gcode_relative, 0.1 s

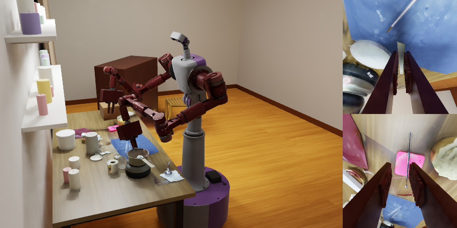R 536 -297 124, 18 17 -97, -94 -26 -22, 21. L 474 192 44, -17 40 -90, -82 -57 -10, 7. Base. Head 0 57. Camera 842 1824 873, -32 -88 -34, -94 34 0

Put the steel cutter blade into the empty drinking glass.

T1 G91 G1 X0.0 Y0.0 Z0.0 A0.0 B0.0 C0.0 S21.6
T2 G91 G1 X5.7 Y4.2 Z5.6 A1.3 B-2.9 C3.1 S2.1
